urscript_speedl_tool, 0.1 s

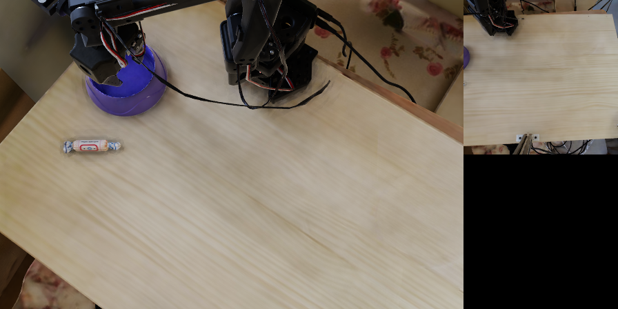R -121 523 256, 1 100 2, -61 2 -79, 27. Camera 593, 0 96 28, 100 0 0

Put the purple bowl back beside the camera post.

speedl(in_tool([-0.032, -0.143, 0.032, 0.06, 0.04, 1.60]), a=5)
rq_move(193)
